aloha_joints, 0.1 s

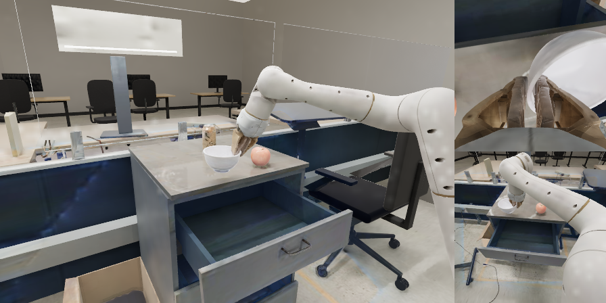R joints 19 22 32 56 -25 81 -122, 684 85 93, 40 15 -90, 16 96 23, 5. Camera 51 634 350, 75 -60 -28, -62 -78 1
[0.338, 0.382, 0.566, 0.969, -0.429, 1.415, -2.129, 0.03]

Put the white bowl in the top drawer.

[0.314, 0.354, 0.593, 1.015, -0.417, 1.398, -2.139, 0.00]
